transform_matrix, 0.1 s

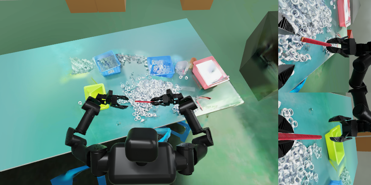R 475 -96 152, 7 92 -39, 99 -10 -5, 14. L 464 108 160, -1 -93 -38, -100 1 1, 59. Camera -86 0 1307, 49 1 -87, -1 -100 -2
right matrix: 0.081 0.994 0.069 0.475 0.385 -0.095 0.918 -0.096 0.919 -0.048 -0.390 0.152; gripper: 0.014
left matrix: 0.003 -1.000 -0.010 0.464 -0.375 0.008 -0.927 0.108 0.927 0.007 -0.375 0.160; gripper: 0.059

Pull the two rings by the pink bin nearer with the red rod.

right matrix: 0.149 0.979 0.142 0.479 0.391 -0.190 0.901 -0.114 0.908 -0.079 -0.411 0.155; gripper: 0.000
left matrix: 0.004 -1.000 -0.002 0.466 -0.376 0.000 -0.927 0.144 0.927 0.004 -0.376 0.172; gripper: 0.060
